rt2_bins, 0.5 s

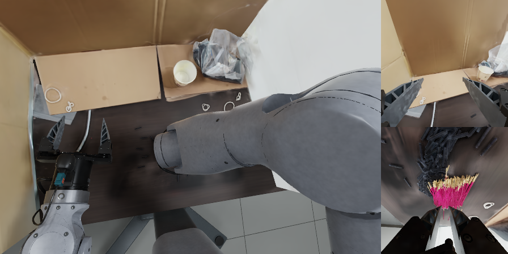R 275 -121 48, 3 -47 -88, 100 9 -1, 13. L 351 202 196, 95 -13 -29, -14 -99 -1, 83. Camera 271 68 713, 9 -22 -97, -10 -97 21

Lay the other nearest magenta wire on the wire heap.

0 119 83 134 139 127 104 211 128 128 128 128 128 128 0
